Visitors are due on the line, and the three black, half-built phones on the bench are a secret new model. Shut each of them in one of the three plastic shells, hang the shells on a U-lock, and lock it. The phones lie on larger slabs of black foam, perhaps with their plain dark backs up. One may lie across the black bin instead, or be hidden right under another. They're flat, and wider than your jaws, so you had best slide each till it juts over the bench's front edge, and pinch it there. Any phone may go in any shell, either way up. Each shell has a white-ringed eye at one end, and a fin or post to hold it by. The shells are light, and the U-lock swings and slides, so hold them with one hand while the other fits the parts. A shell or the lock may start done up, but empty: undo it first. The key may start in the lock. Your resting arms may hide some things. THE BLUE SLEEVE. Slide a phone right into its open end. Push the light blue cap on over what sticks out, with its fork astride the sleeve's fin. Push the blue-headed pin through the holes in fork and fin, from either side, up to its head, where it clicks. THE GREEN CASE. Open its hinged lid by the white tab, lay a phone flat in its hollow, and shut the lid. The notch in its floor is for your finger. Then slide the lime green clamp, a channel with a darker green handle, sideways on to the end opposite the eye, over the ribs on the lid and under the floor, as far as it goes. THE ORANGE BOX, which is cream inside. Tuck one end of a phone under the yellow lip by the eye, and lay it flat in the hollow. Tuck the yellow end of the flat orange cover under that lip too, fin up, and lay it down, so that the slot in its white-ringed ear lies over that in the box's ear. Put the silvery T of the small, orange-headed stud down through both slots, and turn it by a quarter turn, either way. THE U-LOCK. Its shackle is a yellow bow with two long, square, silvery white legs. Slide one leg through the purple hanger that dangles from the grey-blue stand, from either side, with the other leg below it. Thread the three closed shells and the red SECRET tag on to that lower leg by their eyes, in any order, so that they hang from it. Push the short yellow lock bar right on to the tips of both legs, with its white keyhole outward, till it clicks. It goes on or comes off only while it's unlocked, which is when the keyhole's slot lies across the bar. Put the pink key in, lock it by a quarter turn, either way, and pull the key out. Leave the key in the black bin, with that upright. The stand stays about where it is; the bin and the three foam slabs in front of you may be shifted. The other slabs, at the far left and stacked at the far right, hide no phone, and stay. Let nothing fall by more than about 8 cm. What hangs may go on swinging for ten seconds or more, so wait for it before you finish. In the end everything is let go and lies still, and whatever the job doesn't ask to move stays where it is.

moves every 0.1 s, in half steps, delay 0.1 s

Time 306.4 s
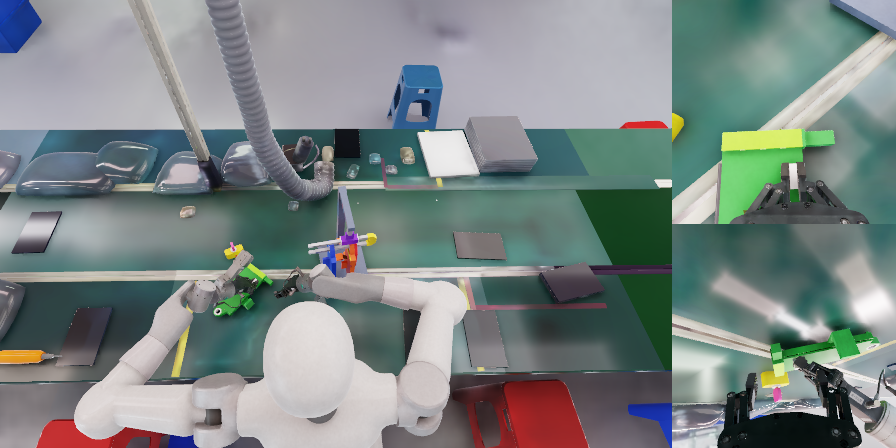C557 R465785369444579524441482421062e580735339 L437800383542574552580498440007e376735278

R586432450478506519505 L509442508512508505494
R580438460481506520500e597492432 L514454511517514510494
R581442477480510525500e594496421 L523468514528524517494
R585444492479514529500 L530476518536532525494
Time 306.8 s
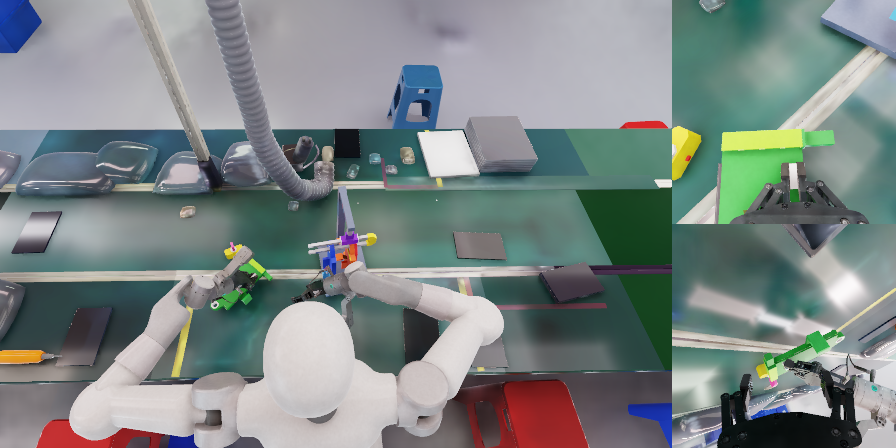C557 R480773360435575513443463427070e599732329 L437792384541573555577505436007e376732278

R600442513479520535500 L539482518539538528494
R608438527478524540500 L542482521544542531494
R617438537477528542500 L543482521544542531494
R617438539475530543500 L543484519544542531494
